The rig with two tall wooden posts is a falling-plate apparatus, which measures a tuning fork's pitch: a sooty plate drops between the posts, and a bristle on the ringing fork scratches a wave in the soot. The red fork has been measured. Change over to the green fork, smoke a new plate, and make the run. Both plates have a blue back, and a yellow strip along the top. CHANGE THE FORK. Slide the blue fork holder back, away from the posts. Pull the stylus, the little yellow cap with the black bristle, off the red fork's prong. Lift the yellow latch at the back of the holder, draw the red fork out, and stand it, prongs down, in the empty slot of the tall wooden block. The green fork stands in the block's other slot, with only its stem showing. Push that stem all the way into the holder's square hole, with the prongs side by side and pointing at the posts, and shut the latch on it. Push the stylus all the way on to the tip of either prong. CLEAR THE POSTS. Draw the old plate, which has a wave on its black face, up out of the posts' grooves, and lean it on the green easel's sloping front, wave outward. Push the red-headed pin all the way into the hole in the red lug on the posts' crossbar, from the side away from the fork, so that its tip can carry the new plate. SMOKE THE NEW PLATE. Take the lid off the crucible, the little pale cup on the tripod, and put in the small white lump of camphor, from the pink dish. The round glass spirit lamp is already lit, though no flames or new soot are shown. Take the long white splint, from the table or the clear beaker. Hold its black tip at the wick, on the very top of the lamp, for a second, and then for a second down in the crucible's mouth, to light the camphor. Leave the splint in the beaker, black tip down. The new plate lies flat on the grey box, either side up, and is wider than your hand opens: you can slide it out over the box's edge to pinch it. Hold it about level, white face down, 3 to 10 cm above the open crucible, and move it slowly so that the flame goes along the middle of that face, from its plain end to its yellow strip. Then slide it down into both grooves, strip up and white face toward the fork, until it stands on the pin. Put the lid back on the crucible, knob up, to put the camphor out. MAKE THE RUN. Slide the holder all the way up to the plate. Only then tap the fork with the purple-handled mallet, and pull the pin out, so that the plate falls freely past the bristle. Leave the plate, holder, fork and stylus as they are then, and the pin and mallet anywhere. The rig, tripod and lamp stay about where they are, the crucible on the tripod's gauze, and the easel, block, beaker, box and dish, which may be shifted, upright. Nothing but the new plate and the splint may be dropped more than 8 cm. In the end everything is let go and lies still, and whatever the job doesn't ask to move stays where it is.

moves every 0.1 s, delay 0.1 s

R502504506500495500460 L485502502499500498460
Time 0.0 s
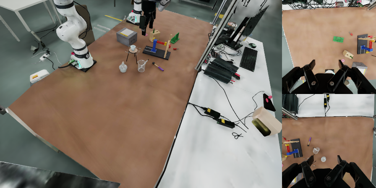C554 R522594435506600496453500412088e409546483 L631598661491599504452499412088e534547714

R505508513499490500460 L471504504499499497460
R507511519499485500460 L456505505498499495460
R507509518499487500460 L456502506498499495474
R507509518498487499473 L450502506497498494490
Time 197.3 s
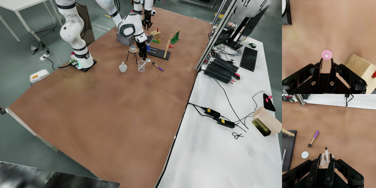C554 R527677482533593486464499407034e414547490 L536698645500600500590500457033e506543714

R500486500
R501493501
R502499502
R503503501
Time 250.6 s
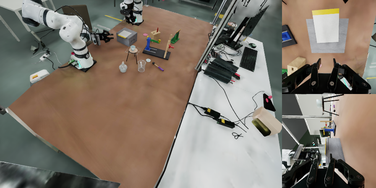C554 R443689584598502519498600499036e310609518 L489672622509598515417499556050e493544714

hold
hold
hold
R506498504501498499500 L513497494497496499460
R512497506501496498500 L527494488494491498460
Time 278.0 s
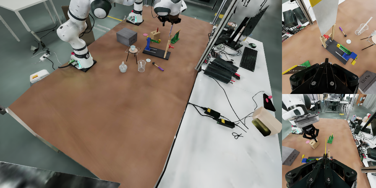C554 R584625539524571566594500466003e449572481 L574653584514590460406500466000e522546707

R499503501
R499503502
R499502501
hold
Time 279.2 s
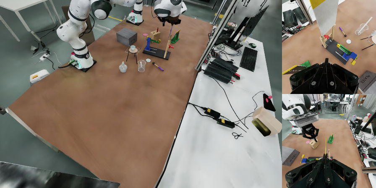C554 R584628539523571567594501466003e449573480 L574653584514590460406500466000e522546707

R508507495
R508506496
R507506496
R507507496
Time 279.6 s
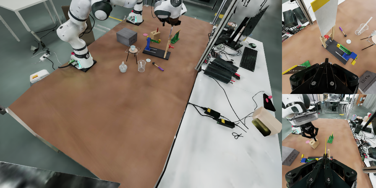C554 R584629539523571567594502466003e450574480 L574653584514590460406500466000e522546707

R507506496
R507505497
R506504497497501499497
R506503497497501499497
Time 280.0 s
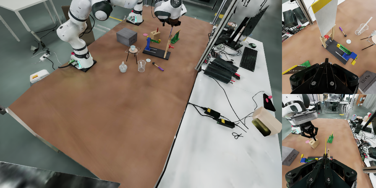C554 R585630539523571567594502466003e450574480 L574653584514590460406500466000e522546707

R506503497497501499497
R506503497497501499497
R506503497497501499497
R505502498
R504501500
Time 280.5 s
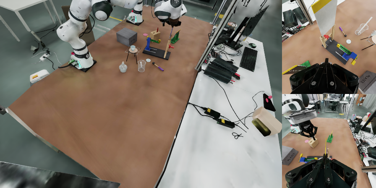C554 R586631538524572565594500466003e450574480 L574653584514590460406500466000e522546707

R502501501
hold
hold
hold
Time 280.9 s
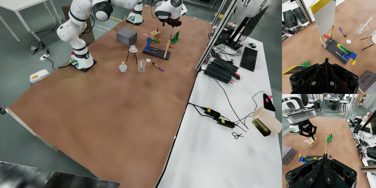C554 R586631538524572565594500465003e451575481 L574653584514590460406500466000e522546707

hold
hold
hold
R499501499
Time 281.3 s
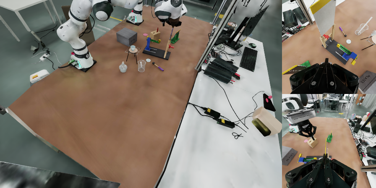C554 R586631538524572565594500465003e451575481 L574653584514590460406500466000e522546707

R499503499
R499505499
R499506499
R499509499
R498511499
R498514500
R497515500
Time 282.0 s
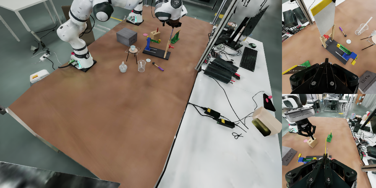C554 R587634538524572565593501464003e451576481 L574653584514590460406500466000e522546707

R497518500
R497521500
R497524500
R496526499
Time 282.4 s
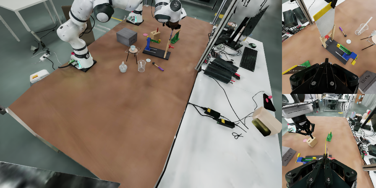C554 R587638538524572565593501463003e452577480 L574653584514590460406500466000e522546707

R496527499
R496527499
R495519499
R495517499501498498497
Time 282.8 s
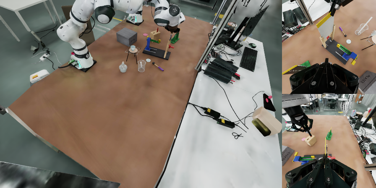C554 R587644538524572564593501463003e453578480 L574653584514590460406500466000e522546707

R495521500
R495524500
R495526500
R495528500
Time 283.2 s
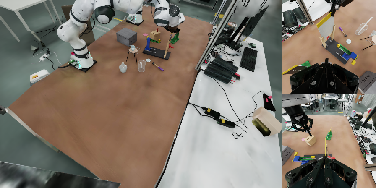C554 R587645538525572565593501463003e453578480 L574653584514590460406500466000e522546707

R495531500
R495533500
R495534500
R496535501
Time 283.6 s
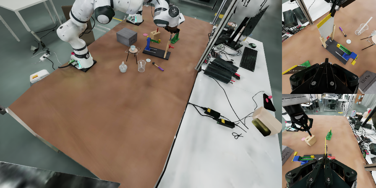C554 R587645538525572565593501463003e453578479 L574653584514590460406500466000e522546707

R496535501
R496534500
R496534500
R496533501
R496533501
R496533501
R496533501
R496533501
R496533501
R496533501
R496533501
R496533501
R496533501
R500500500500500500497
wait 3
R499500500
R498500501
R497500501500499500497
R496500502
R496501502
R495502502
R495504502
R495505502
R495506502
R495508502
R495510502
R495512502
R495515502
R495517502
R495519502
R495521502
R495524502
R495526502
R495528502
R495530502
R495531502
R495532502
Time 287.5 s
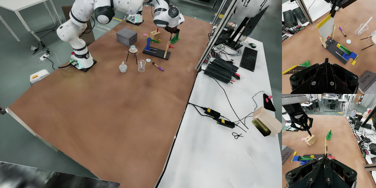C554 R587646538525572565593500463003e453578479 L574653584514590460406500466000e522546707

R495533502
R496534501
R496534501
R496533501
R496533501
R496533501
R496533501
R496532501
R496532501
R496532501
R496532501
R496532501
R496532501
R496532501
R496532501
R496532501
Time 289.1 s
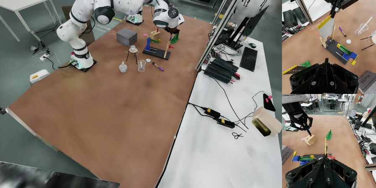C554 R587647538525572565593501463003e453578479 L574653584514590460406500466000e522546707

R496531501
R496531501
R496531501
R496531501
R496531501
R496531501
R496531501
R496531501
R496530501
R496530501
R496530501
R496530501
R496530501
R496530501
R496530501
R496529501
R496529501
R496529501
R496529501
R496529501
R500500500500500500497
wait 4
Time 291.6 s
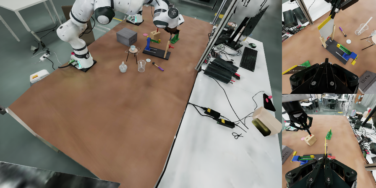C554 R587647538525572564593501463003e453578479 L574653584514590460406500466000e522546707

R499500500
R498499501
R498499501501499499497
R497499501
R496499502
R495498502500498499497
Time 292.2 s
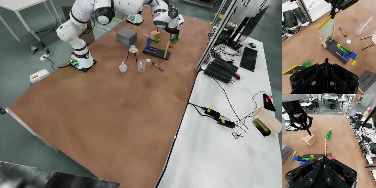C554 R587647538525572565593501463003e453579479 L574653584514590460406500466000e522546707

R495498502
R495498502
R495498502
R495499502
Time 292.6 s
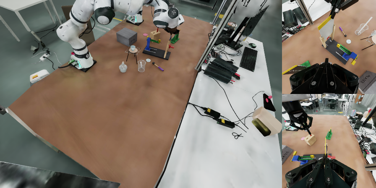C554 R587647538525572564593500463003e453579478 L574653584514590460406500466000e522546707

R495499502
R495499502
R495499502
R496499502
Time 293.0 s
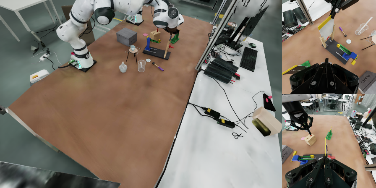C554 R587647538525572565593500464003e453578478 L574653584514590460406500466000e522546707

R496499501
R496499501
R496499501
R497499501
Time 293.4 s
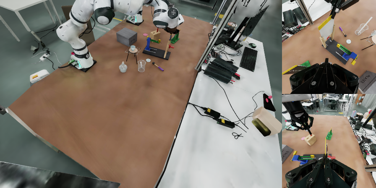C554 R586647538525572565593499464003e453578478 L574653584514590460406500466000e522546707

R497500501
hold
hold
hold
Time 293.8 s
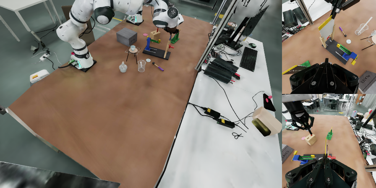C554 R586647538525572565594499465003e452578478 L574653584514590460406500466000e522546707

hold
R500501499
R500502499
R500504499
R500505499
R500507499
R500508499
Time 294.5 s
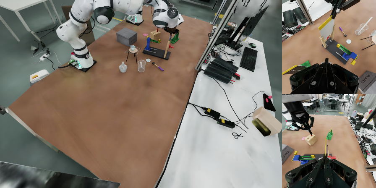C554 R586647538525572565594500465003e452578478 L574653584514590460406500466000e522546707

R500509499
R500511499
R500512499
R500514499
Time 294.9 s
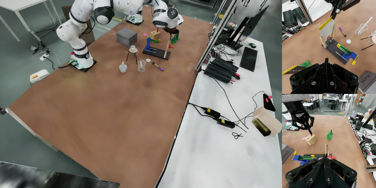C554 R586647538525572565593500464003e452578478 L574653584514590460406500466000e522546707

R500515499
R500517500
R500518500
R500519500
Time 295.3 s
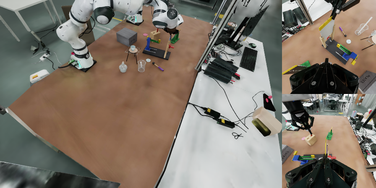C554 R586648538525571565593500464003e452578478 L574653584514590460406500466000e522546707

R500521500
R500522500
R500523500
R500524500
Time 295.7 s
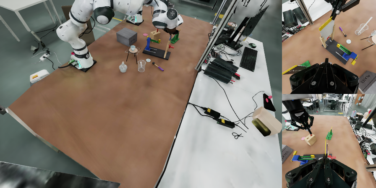C554 R586649538526571565593500464003e452578478 L574653584514590460406500466000e522546707

R500523500
R500522500
R500521500
R500521500
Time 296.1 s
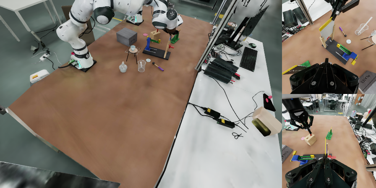C554 R586649538526571565593499463003e452578478 L574653584514590460406500466000e522546707

R500521500
R500521500
R500521500
R500520500
R500520500
R500520500
R500520500
R500520500
R500518500
R500516500
R500515501
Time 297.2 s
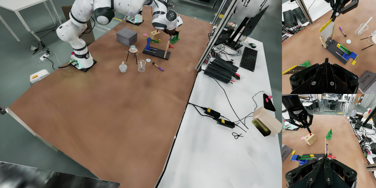C554 R586651538526571565593499463003e453578478 L574653584514590460406500466000e522546707

R500513501
R500511501
R500509501
R500508501
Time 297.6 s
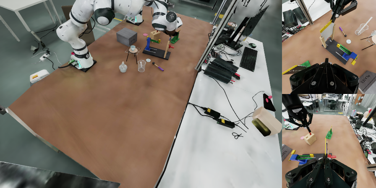C554 R586652538526571565593500464003e453579477 L574653584514590460406500466000e522546707

R500508501
R500507501
R500507501
R500506501
R500506501
R500506501
R500505501
R500505501
R500505501
R500505501
R500505501
R500505501
R500505501
R500505501500499501527
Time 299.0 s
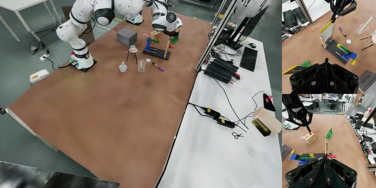C554 R586653538526571565593500464003e453579477 L574653584514590460406500466000e522546707

R500505501500499501527
R500505501500499501527
R504500499500500499515
R508493497
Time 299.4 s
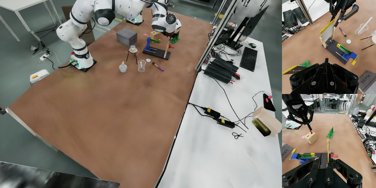C554 R584657539523572566594502465030e454580477 L574653584514590460406500466000e522546707

R509489497
R508489497
R506492498
R503496499
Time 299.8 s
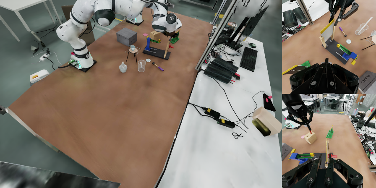C554 R586654538525571566594500465030e454580477 L574653584514590460406500466000e522546707

hold
hold
hold
R497491491
R493480483
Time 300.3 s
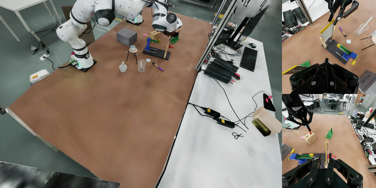C554 R586654538525571566594499465030e453579477 L574653584514590460406500466000e522546707

R487479476497499501500
R479480473495498501500
R469498479490496502500
R462517486486494502500
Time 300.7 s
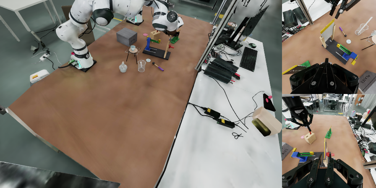C554 R585649530526572564594498465030e451577475 L574653584514590460406500466000e522546707

R456533492483492503500
R464528495486494502500
R467530491486495501500
R468531488484494500500
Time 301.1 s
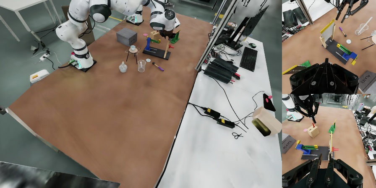C554 R575658530519581556596496472030e448573475 L574653584514590460406500466000e522546707

R465536486482493501500
R471526489486495500500
R470526489486495500500
R469527487484494501500
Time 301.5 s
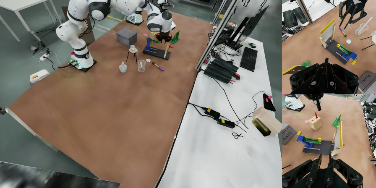C554 R569667529516587548597494478030e447571477 L574653584514590460406500466000e522546707

R465532485482493501500
R472524487486496501500
R471524487486496501500
R469526485485496502500
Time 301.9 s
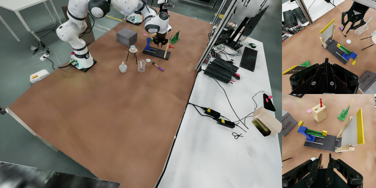C554 R561678528511593536599493488030e447570480 L574653584514590460406500466000e522546707

R466530483483495502500
R472522486487497502500
R471522487486497502500
R470524485485496502500
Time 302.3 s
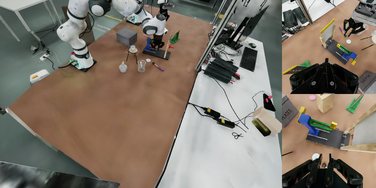C554 R555686526507596526600494495030e447570482 L574653584514590460406500466000e522546707

R468526483484495503500
R473520485487497502500
R475516486489498502500
R479513486490498501500
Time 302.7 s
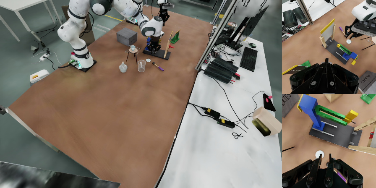C554 R548695525503599515600497502030e447570485 L574653584514590460406500466000e522546707

R481511485490498501500e493491516
R482509486491499501500e493491516
R484507487492500501500
R486503488493500500500
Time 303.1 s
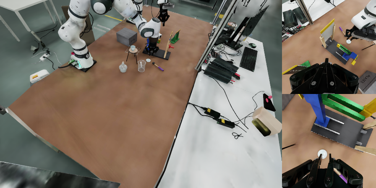C554 R544701524501600509600499506030e448570488 L574653584514590460406500466000e522546707

R488501487494500500500
R489501487494500500500
R489501486494501500500
R489502487494501500500
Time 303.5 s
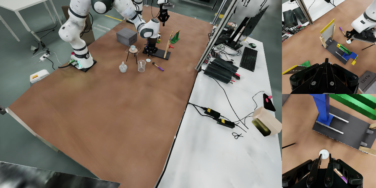C554 R542703523500600505600500508030e448570489 L574653584514590460406500466000e522546707

R490500489495501500500
R492498490496502500500
R494496490497502499500
R495495489497502499500
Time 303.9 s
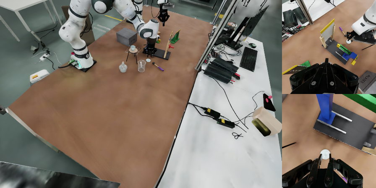C554 R541704523499600504600500509030e448570490 L574653584514590460406500466000e522546707

R495495489497502499500
R495495489497502499500
R495494491497502499500
R496494494
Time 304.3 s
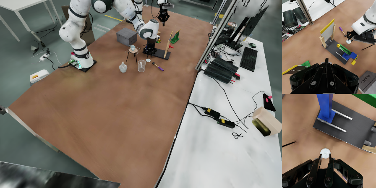C554 R541704521500600502600500508030e448570491 L574653584514590460406500466000e522546707

R497495497
R498497499
hold
R500502500
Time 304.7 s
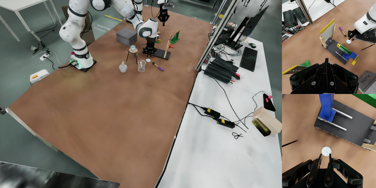C554 R539702520500600500600500507030e446568491 L574653584514590460406500466000e522546707

R501503500
R502502501
R502502501
R502502501
R502502501
R502502501
R502502501
R503510502
R503517503
R503521504501499501500
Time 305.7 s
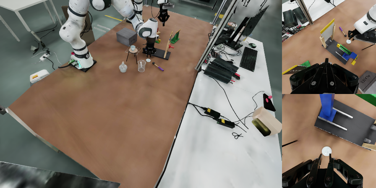C554 R539703520500600501600500507030e446569491 L574653584514590460406500466000e522546707

R504521503
R505518502
R506514501
R507512501
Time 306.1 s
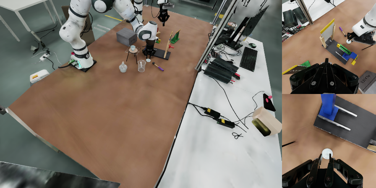C554 R539709521499600502600501507030e449571491 L574653584514590460406500466000e522546707

R506511501
R506510501
R506509501
R506509501
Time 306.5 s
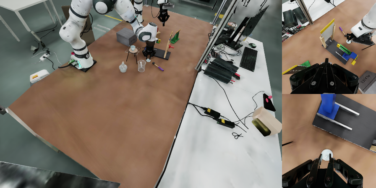C554 R539711521499600502600501508030e450572491 L574653584514590460406500466000e522546707

R506507501
R506505501
R506504501
R506503500
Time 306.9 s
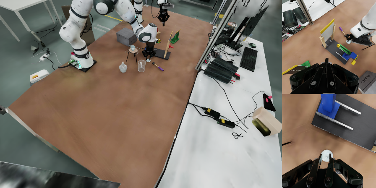C554 R539712521499600502600500508030e451573491 L574653584514590460406500466000e522546707

R505502500
R503502500
hold
hold
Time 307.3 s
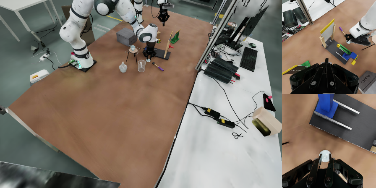C554 R541713521500600501600500508030e451574492 L574653584514590460406500466000e522546707

hold
R498500500
R498500500
R498500499
R498500500
R498500500
R498500500
hold
R499500499500500501470
R499500499500500501470
